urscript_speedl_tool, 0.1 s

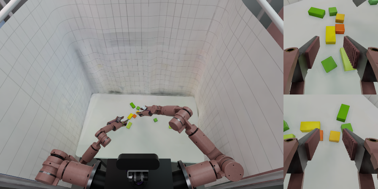R -32 1250 662, -52 75 40, 59 -2 80, 39. L -157 1262 593, 44 65 62, 82 0 -57, 42. Camera 1340, -1 83 55, 100 1 0

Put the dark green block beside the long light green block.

speedl(in_tool([-0.259, 0.256, -0.082, 0.08, -0.39, 0.08]), a=5) # right
rq_move(131) # right
speedl(in_tool([0.000, 0.000, 0.000, 0.00, 0.00, 0.00]), a=5) # left
rq_move(120) # left
